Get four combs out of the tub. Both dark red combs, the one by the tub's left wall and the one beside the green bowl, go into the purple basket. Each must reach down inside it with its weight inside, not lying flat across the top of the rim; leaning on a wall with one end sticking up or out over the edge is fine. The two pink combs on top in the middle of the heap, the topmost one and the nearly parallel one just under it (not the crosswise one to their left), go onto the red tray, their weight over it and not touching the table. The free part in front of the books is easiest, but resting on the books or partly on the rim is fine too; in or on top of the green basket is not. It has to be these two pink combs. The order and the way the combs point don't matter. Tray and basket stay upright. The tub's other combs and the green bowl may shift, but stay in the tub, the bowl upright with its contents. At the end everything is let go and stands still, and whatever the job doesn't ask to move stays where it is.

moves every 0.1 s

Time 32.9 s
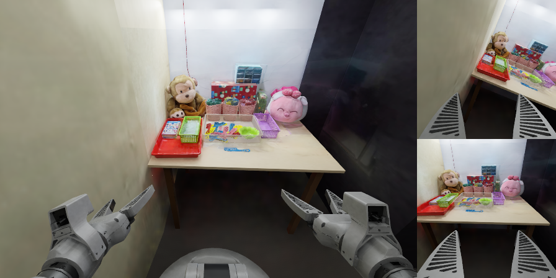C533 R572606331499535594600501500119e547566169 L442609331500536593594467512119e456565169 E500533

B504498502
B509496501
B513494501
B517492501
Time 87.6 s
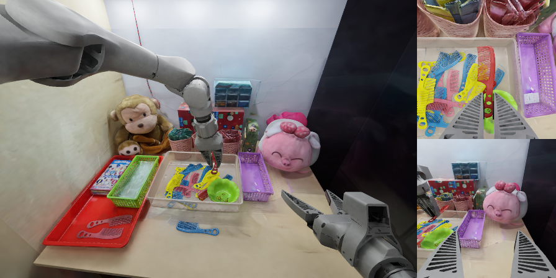C533 R571600336498535594600501501119e548560173 L508618386517597517598486486019e448494321 E500533

L556500492504500503500e520517505
L552506490503499504500
L554504491503499503500
L558500492503500503500e539519499
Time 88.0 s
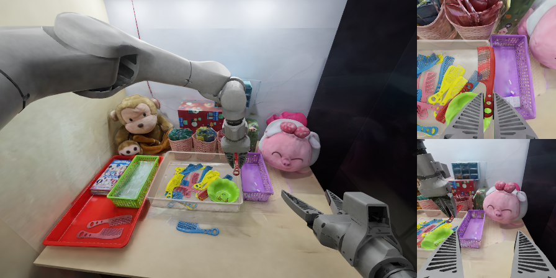C533 R571600336498535594600501501119e548560173 L530617384513597522599490487019e460499321 E500533

L555507493504499503500e541527498
L551520492504499504500
L537534495502500502500
L524543498
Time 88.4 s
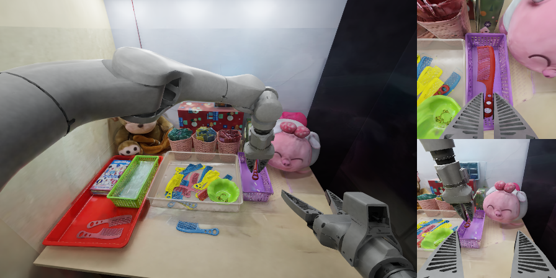C533 R571600336498535594600501501119e548560173 L548625383510596527599493488019e476509319 E500533

L509546499e516540497
L505541497e510536498
L498536494
L499526495
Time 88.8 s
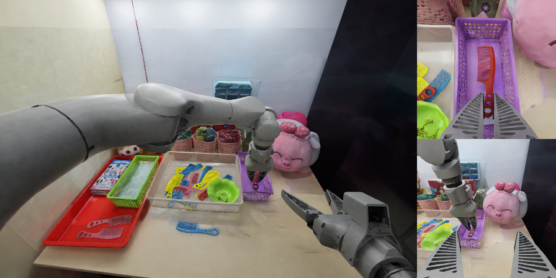C533 R571600336498535594600501501119e548560173 L549639383510596527599493488019e480521318 E500533

L499519497
L499517498
L499511498500501501514
L499506499500501501508
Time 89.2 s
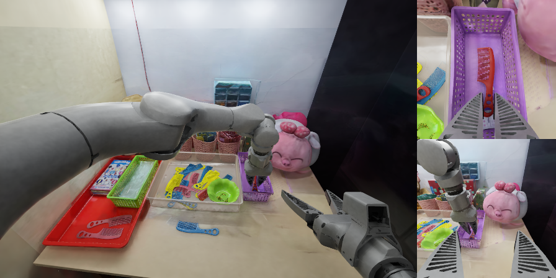C533 R571600336498535594600501501119e548560173 L550644383510596526599493488025e482524317 E500533

L499503499
L499502499
L499502499
L498502500
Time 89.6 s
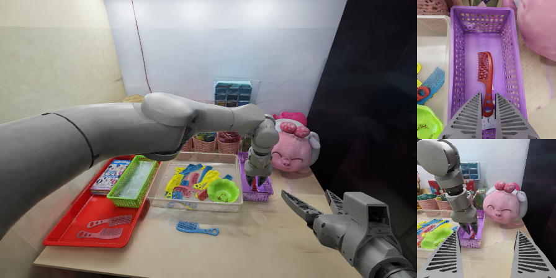C533 R571600336498535594600501501119e548560173 L550644383509596526599494488028e483524317 E500533

L499502499
hold
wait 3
L498484496
L497468492
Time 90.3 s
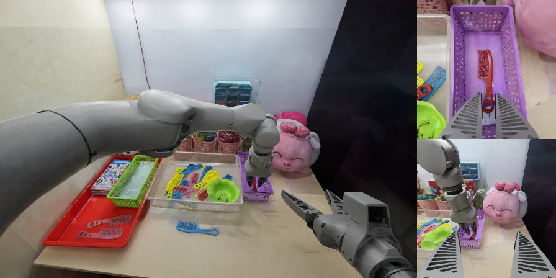C533 R571600336498535594600501501119e548560173 L549641380509596526599495486028e480521318 E500533

L494452492500504502500
L492446491499510504500
L479453489498515505500
L465463488498516506500
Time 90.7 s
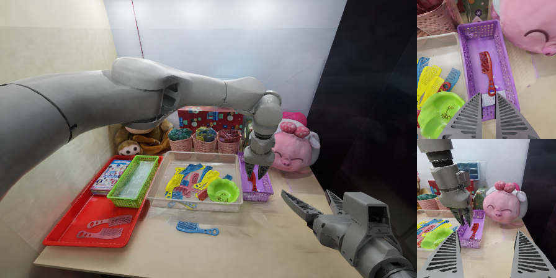C533 R571600336498535594600501501119e548560173 L543624376507597523596500471028e471510321 E500533

L451478490498515506505
L446489491498514505505
L441496492498513506508
L441496491498513506506e466477499
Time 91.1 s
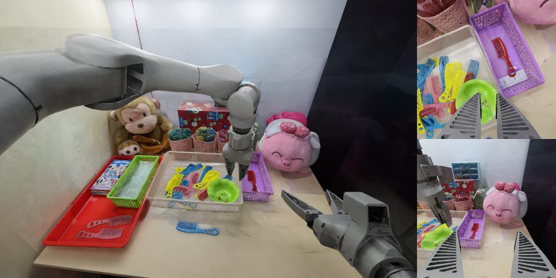C533 R571600336498535594600501501119e548560173 L522621371503598519587507452034e456502323 E500533

L442497491498514505507e468475496
L444493493499514505505
L445500493498514506507
L446508491498515506506
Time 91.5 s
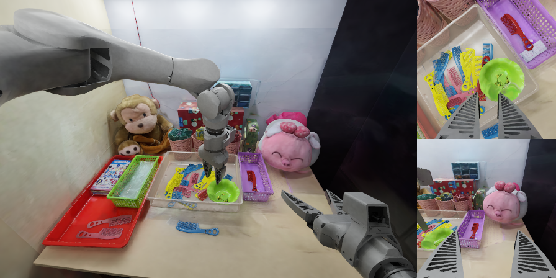C533 R571600336498535594600501501119e548560173 L499621368498599517574513434041e445497322 E500533

L460524492497515506500
L475536492497515505500e499516505
L489535493497511504500e509514505
L498525495498507503500
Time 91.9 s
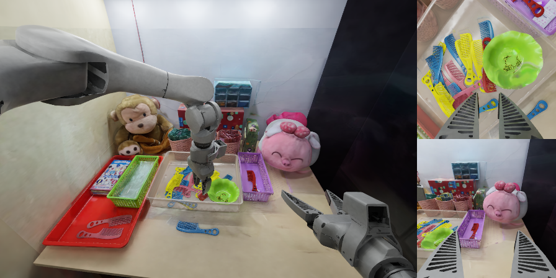C533 R571600336498535594600501501119e548560173 L490633367494599515560515422043e443501323 E500533

L502513498499503501500
L501505498
hold
hold
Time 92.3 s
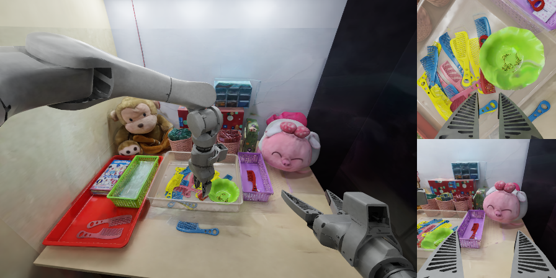C533 R571600336498535594600501501119e548560173 L490635366494599514559515421043e444503324 E500533

hold
L500507501501496499500
L500514501502492498500
L501519499501493497500
L501520500500495498500
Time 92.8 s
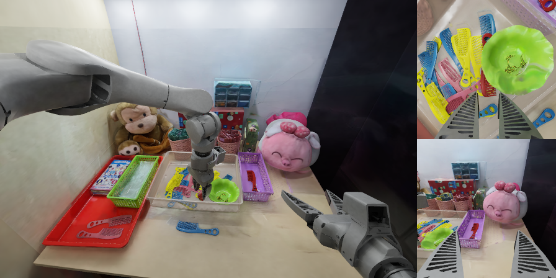C533 R571600336498535594600501501119e548560173 L490640367494599515565515425043e442506324 E500533

L500516501
L500511502
L501507502
L501506502
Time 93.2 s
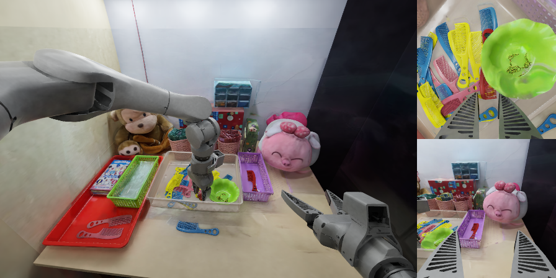C533 R571600336498535594600501501119e548560173 L489644367494599515566515426043e443509325 E500533

L501505502
L501504501
L502502501501500499495
L502501501501500499495
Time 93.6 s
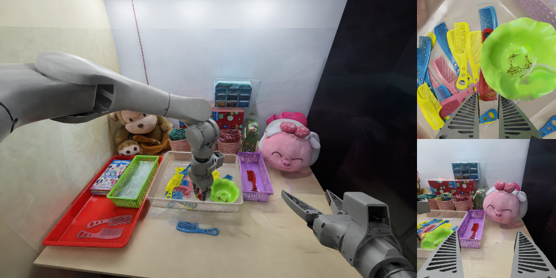C533 R571600336498535594600501501119e548560173 L489645367495599515566515426040e443509325 E500533

L501500501500499500490e503496500
L500500501500499500490e504496500
L503498501500500499490
L502499500500500499490
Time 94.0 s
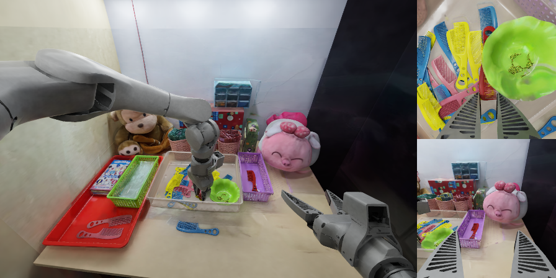C533 R571600336498535594600501501119e548560173 L489645367495599515566515427034e443509325 E500533

L500500501500500500495
L500500501501500500495
L500498501500500500495
L499495500500500500505
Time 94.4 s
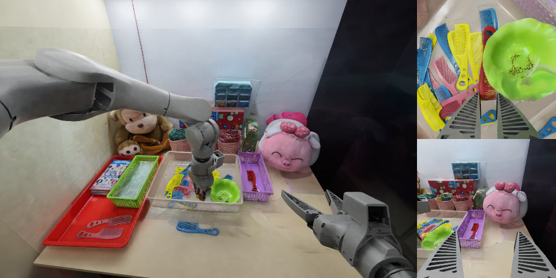C533 R571600336498535594600501501119e548560173 L490645368495599516566515427034e443508324 E500533

L492492501
L486491502
L480486508
L476480514500499501500
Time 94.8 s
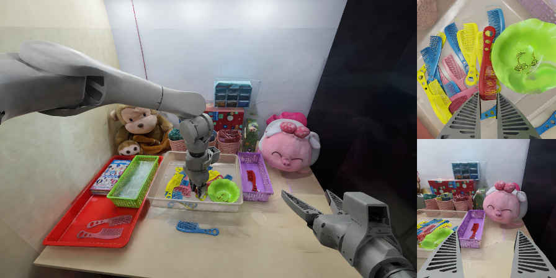C533 R571600336498535594600501501119e548560173 L484640370495599515566515427034e440505323 E500533

L483465511500492500500
L490453508501485499500
L495456506502486500500
L497464506502489500500
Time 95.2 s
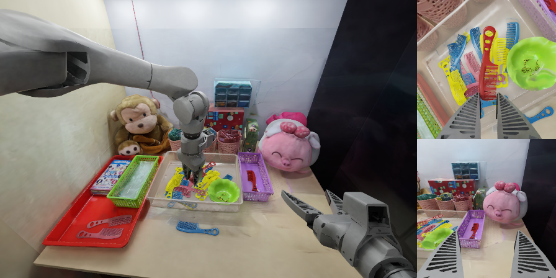C533 R571600336498535594600501501119e548560173 L481625372493599515578515439034e437496321 E500533

L500481503501494500500
L500493502
hold
hold
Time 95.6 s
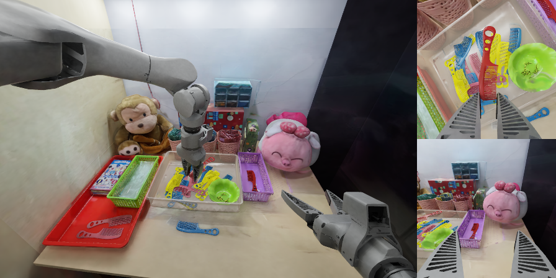C533 R571600336498535594600501501119e548560173 L481621372492598516580515442034e437493320 E500533

hold
hold
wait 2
L517499501501496498500
L533498502501493496500
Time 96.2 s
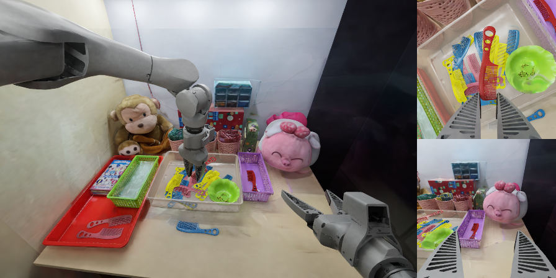C533 R571600336498535594600501501119e548560173 L485621372494599516582514445034e440493320 E500533

L547497505502490495500
L554497505503489495500e537496501
L558498505503488495500e540497500
L559495507504488495500
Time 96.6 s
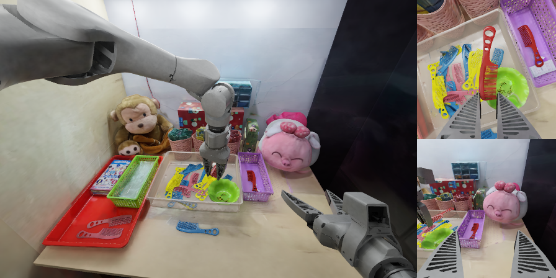C533 R571600336498535594600501501119e548560173 L506620373498598518591509460034e452493320 E500533

L559495507503488495500
L559498504503489495500
L559499504503489495500
L559499502502488495500
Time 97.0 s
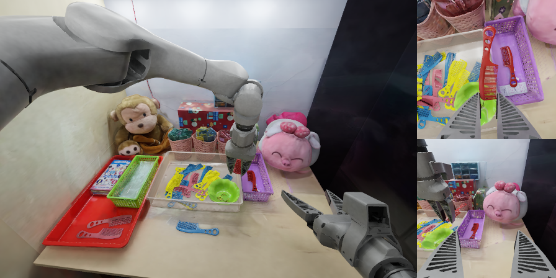C533 R571600336498535594600501501119e548560173 L529618375502597523597504476034e465497320 E500533

L558505502502487494500
L554516500502486494500
L539532500501492496500
L525544500500497498500
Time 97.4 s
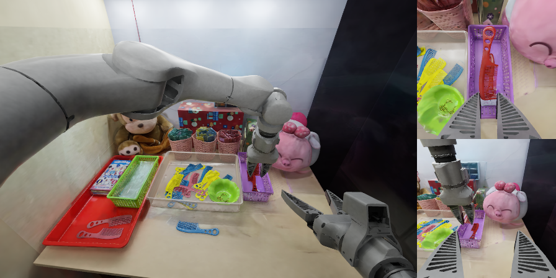C533 R571600336498535594600501501119e548560173 L547625377505597526600498491034e476508319 E500533

L511546501e515542499
L506541498e508539500
L499536495
L501526496
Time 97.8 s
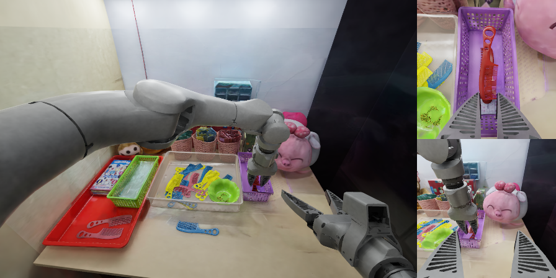C533 R571600336498535594600501501119e548560173 L549639377505597526600497492034e481519318 E500533

L501519499
L500518499
L500511499500501500514
L500505499500501500511
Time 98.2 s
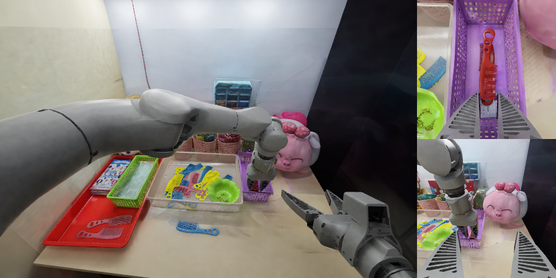C533 R571600336498535594600501501119e548560173 L549644377505597525600497492040e482523317 E500533

L500502501500501500507e499507501
Le499507501
L497504499
L498502500
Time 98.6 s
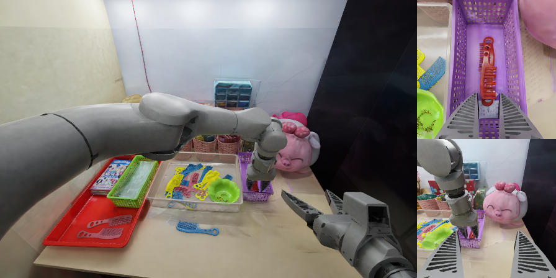C533 R571600336498535594600501501119e548560173 L549645377505597525600497491044e482524317 E500533

hold
hold
L499484497500502500500
L498468493500504500500
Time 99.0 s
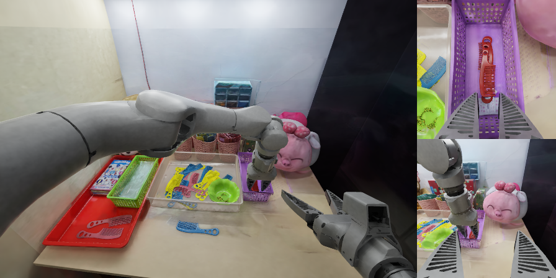C533 R571600336498535594600501501119e548560173 L549641375505597525599497488044e479521318 E500533

L496452491500505500500
L494445490500506500500
L487448490501510500500
L481454489502512500500
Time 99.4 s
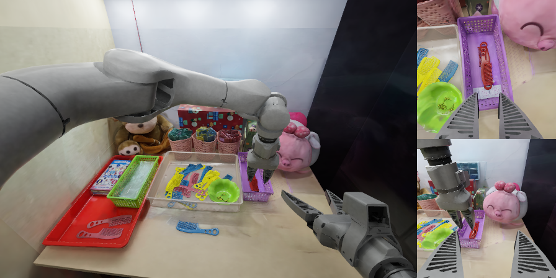C533 R571600336498535594600501501119e548560173 L546623370508597524597498477044e470507321 E500533

L481468488501511500500
L483479490500509500500
L490489495500505500500e491482497
L497495500e499487497
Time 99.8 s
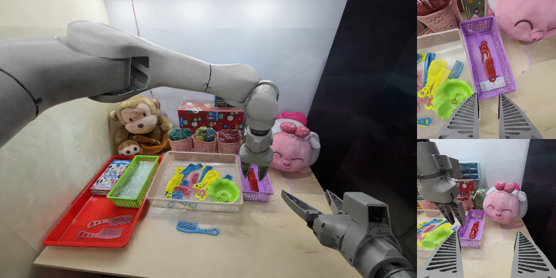C533 R571600336498535594600501501119e548560173 L540616367510597523594498467044e461499321 E500533

L501496501
L503498499
L502499499
L502499499
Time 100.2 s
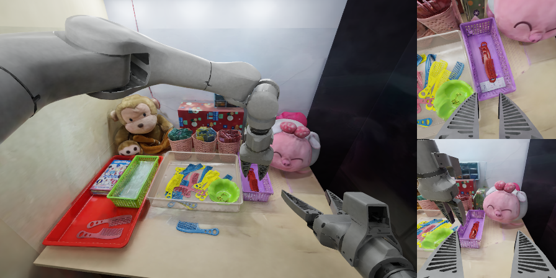C533 R571600336498535594600501501119e548560173 L540615367510597523594498467044e462498321 E500533

hold
hold
hold
hold
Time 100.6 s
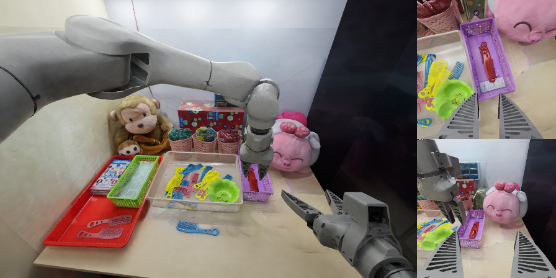C533 R571600336498535594600501501119e548560173 L540615367510597523594498467044e462498321 E500533

hold
hold
hold
hold
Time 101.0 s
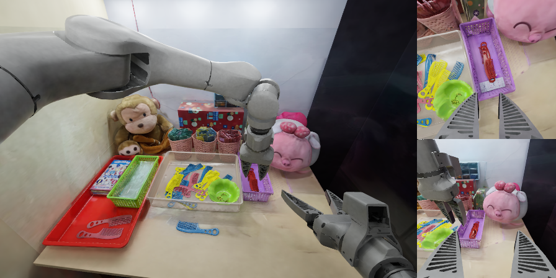C533 R571600336498535594600501501119e548560173 L541615367510597523594498467044e462498321 E500533

hold
hold
hold
hold
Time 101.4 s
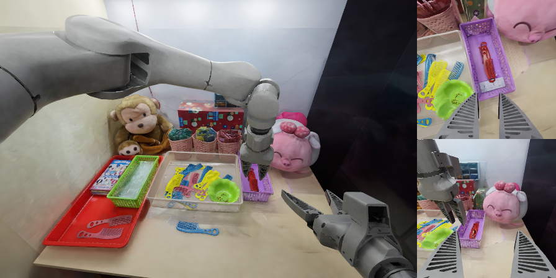C533 R571600336498535594600501501119e548560173 L541615367510597523594498467044e462498321 E500533

done
